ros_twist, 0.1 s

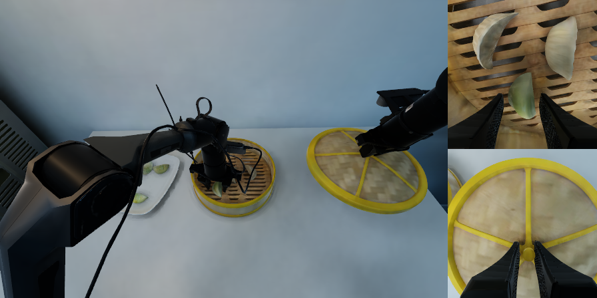R 333 -316 194, 31 4 -95, 10 -100 -1, 18. L 346 54 42, 0 1 -100, -23 -97 -1, 43. Camera 17 15 549, 69 3 -73, -1 -100 -4

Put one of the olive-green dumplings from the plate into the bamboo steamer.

right_twist: {linear: {x: 0.000, y: 0.000, z: 0.000}, angular: {x: 0.00, y: 0.00, z: 0.00}}
right_gripper: {position: 0.000}
left_twist: {linear: {x: 0.009, y: -0.007, z: 0.100}, angular: {x: -0.02, y: -0.09, z: 0.01}}
left_gripper: {position: 0.043}
